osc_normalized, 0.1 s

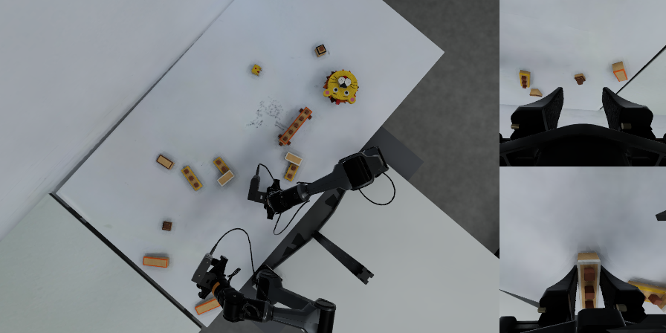R 183 48 17, 1 0 -100, 51 -86 1, 33. L 213 366 168, 56 10 -82, -18 98 -1, 54. Camera 284 52 1340, 3 -3 -100, -75 -66 0

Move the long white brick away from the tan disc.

[0.000, 0.000, 0.000, -0.006, -0.005, 0.000, 0.04, 0.000, 0.000, 0.000, 0.000, 0.000, 0.000, -0.09]
